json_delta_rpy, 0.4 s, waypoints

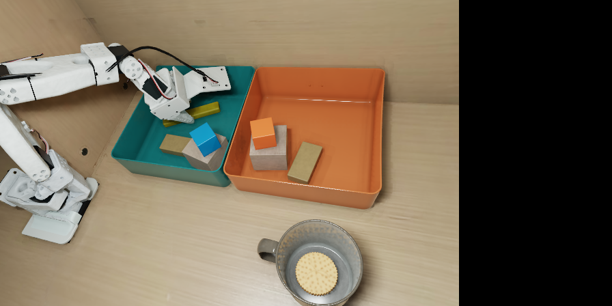R 146 201 22, 18 19 -97, 41 -91 -10, 36. Camera 403 -91 402, -34 47 -82, 93 26 -24

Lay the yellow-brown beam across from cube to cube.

{"arm": {"position": {"x": -0.1, "y": 0.0, "z": -3.7}, "rotation": {"roll": 0.8, "pitch": -0.6, "yaw": 0.0}, "grip": 0.00}}
